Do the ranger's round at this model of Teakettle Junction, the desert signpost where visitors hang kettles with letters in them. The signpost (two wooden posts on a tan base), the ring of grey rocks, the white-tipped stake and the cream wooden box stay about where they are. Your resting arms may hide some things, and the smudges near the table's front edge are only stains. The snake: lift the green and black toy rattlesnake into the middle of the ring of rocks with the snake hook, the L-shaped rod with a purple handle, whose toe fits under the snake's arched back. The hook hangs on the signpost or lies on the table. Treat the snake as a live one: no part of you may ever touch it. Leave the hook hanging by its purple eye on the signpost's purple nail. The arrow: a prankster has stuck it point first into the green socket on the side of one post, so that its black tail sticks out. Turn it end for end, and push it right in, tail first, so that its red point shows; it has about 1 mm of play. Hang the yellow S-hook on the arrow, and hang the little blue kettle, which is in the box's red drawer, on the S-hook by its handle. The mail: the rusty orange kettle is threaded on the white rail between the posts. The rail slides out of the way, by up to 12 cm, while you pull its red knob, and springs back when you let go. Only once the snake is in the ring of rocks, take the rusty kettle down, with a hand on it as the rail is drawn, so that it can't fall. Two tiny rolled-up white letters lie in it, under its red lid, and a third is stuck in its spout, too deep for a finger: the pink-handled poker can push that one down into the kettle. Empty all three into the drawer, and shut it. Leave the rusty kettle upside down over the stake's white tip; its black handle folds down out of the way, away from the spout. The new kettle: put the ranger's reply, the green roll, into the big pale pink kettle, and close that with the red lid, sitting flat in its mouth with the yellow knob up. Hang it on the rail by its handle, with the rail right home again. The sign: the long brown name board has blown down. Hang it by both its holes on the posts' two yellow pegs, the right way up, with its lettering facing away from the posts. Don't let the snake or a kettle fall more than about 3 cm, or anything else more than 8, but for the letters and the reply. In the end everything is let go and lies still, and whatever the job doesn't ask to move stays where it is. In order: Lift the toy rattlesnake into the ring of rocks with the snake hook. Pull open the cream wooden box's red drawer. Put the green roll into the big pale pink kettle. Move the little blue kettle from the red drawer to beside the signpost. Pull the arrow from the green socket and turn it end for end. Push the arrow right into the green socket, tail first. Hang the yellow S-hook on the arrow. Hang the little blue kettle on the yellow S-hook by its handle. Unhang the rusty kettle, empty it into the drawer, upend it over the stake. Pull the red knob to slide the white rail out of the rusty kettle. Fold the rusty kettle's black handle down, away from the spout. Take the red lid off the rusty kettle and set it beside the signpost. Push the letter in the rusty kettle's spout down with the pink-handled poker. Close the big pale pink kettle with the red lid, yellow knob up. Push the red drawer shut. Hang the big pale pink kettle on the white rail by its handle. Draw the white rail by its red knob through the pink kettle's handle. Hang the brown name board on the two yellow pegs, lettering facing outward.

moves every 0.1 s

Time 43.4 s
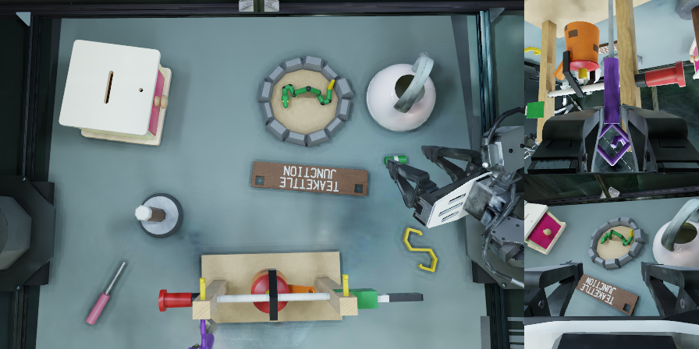C583 R555663276450557565414461468063 L482658210541551576587504450015

L502498514
L503499515
L503498513
L503501511
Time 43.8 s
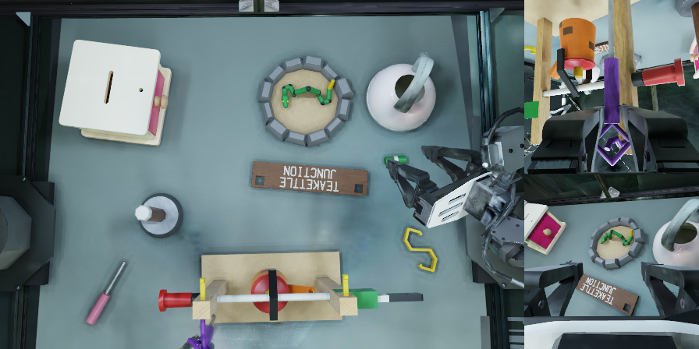C583 R555663276450557565414461468063 L482658214541551576587504450015

L503504508
L502506507
L502504507
L503502507
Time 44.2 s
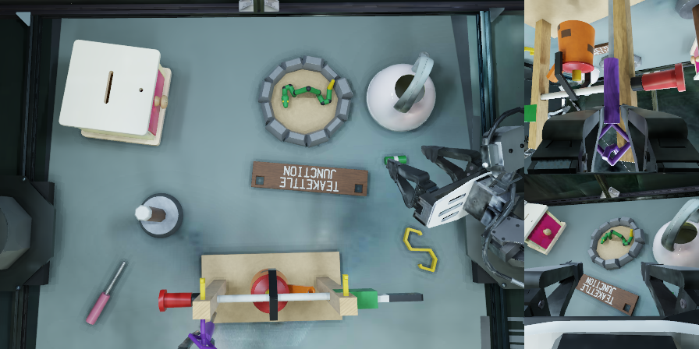C583 R555663276450557565414461468063 L482660214541550576587504450015

L503500505
L503499505
L502500504
L503499505
L502499505
L502500505
L503499504
L502499505
L503499505
L503499505
L503499505
L503499505
R487501503500496497477 L503499505501500499515
R474503507500492493477 L502499504501500499515
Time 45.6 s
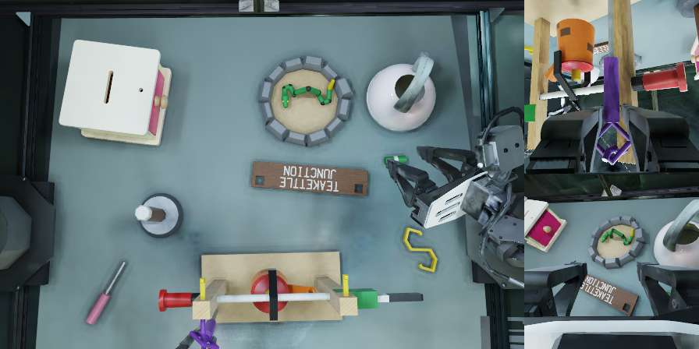C583 R553663276449558563414464464048 L482660215542550576587504450022

R463503512500490492487 L497495495501500499512
R459503512499489492500 L493491487
R461502511499489494500 L492488483
R460502511499489495500 L491488479500503499500
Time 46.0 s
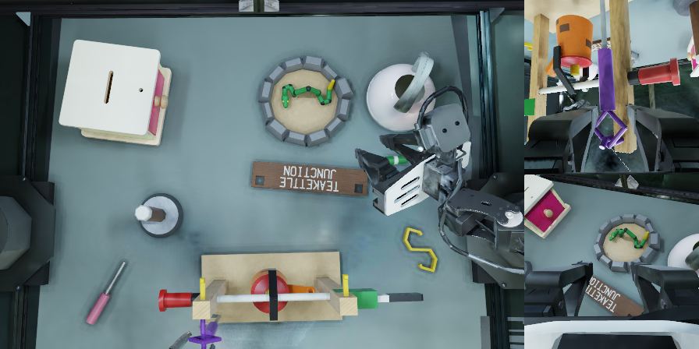C583 R540666281449564557416474453041 L480657213541549577587503451028

R458502511499489495500 L491490479500505500500
R462501510499490496500 L493492482501505500500
R462500510499490497500 L492491486501509499500
R464500510499490497500 L492492490501512499500
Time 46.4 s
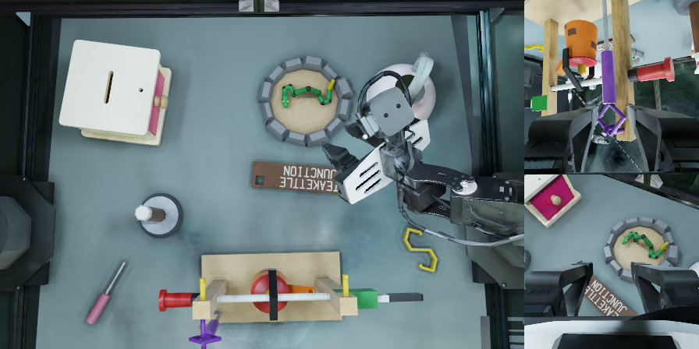C583 R530669284448569551420482443041 L478656208545548575584504446028

R467498510499492498500 L491495493502514500500
R477496506499495500500 L494498495502510500500
R480495504499496501500 L494499498503509500500
R481494504499496501500 L494499500503508500500
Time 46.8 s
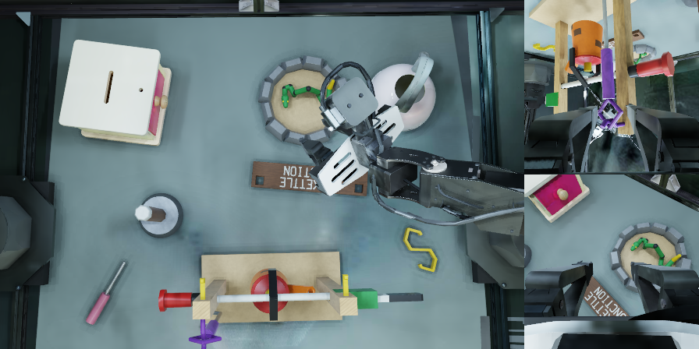C583 R521671287448572545425486435041 L475654208555547569577504436028

R482494505499496501500 L493499499503508500500
R484493505500497502500 L494499499502508500500
R486493503500498502500 L495500499502507500500
R487492502500498502500 L496500499502506500500
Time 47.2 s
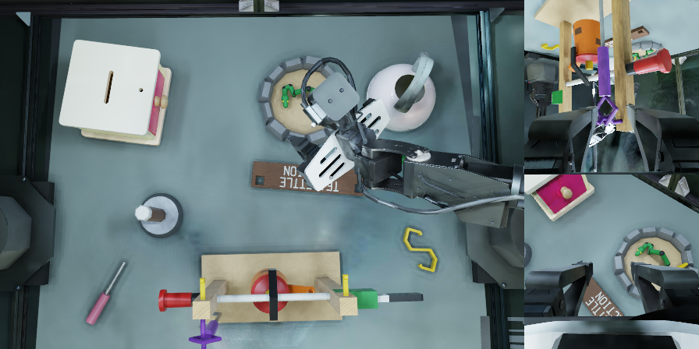C583 R517672289448573543427488433041 L474653208560546565572503431028

R487491503500498503500 L496500499502505500500
R489492504500498503500 L496500499503505500500
R489491503499498503500 L496500498503505501500
R491490502 L498500498502504501500
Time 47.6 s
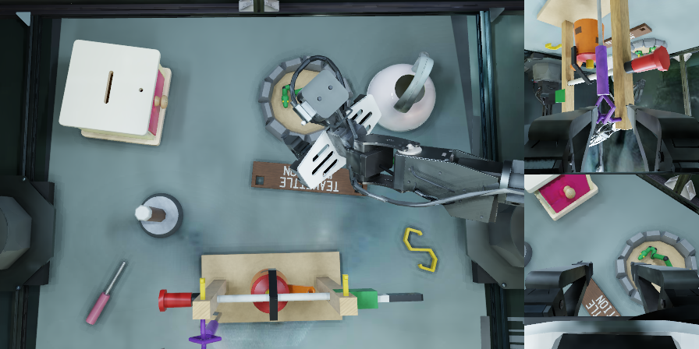C583 R515673290447574542429489430041 L472653209564545563569504428028

R493490501499500503500 L499502498502503501500
R495489500500500503500 L499502498
R495489500500500504500 L499502497
R496490500500500503500 L499502497
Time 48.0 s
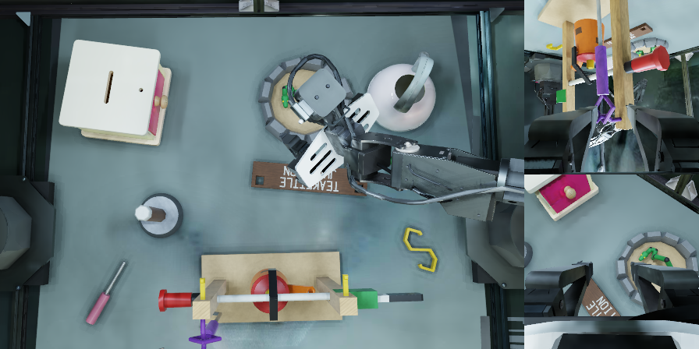C583 R514673290447574541429489430041 L472653209564545562568504427028

R496490500500500503500 L500501497
R497490500500500503500 L500501497
R496489500500500503500 L500501497
R496489500500500503500 L500501497
R496489500500500504500 L499502498
R496490500500500504500 L499501498
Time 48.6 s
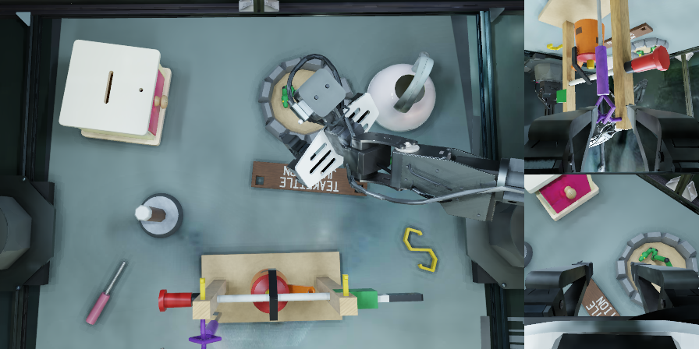C583 R514673290447574542430489430041 L472653209564545562568504427028

R496490500500500503500 L500502498
R497490499499501503500 L500502497
R498490500499501503500 L500502498
R497490500500501503500 L500502498
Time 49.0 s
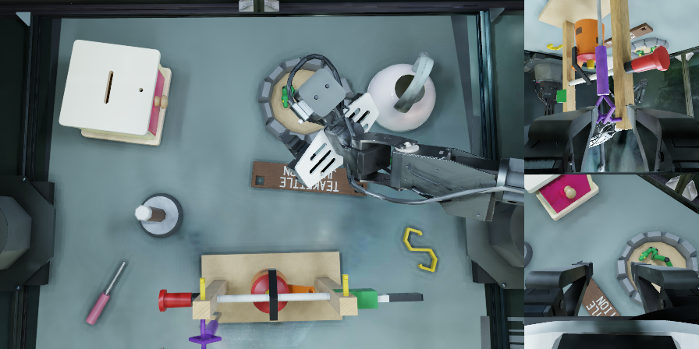C583 R514673290447574541429489430041 L472653209564545562568504427028

R496489500500500503500 L499502497
R497492500 L499502497
R498495500500500502500 L500501497
R498495499 L500501497
